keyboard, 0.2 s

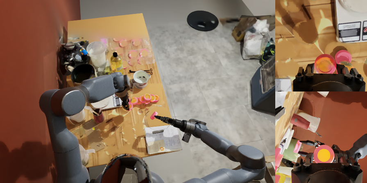R 111 1008 403, -95 -22 24, 11 -90 -42, 53. L -54 1057 494, 17 99 0, -6 1 100, 55. Camera 1146, 0 87 50, 100 -1 0

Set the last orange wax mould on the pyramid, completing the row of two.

R> x11 L> d34 r7 w35 e6 x13
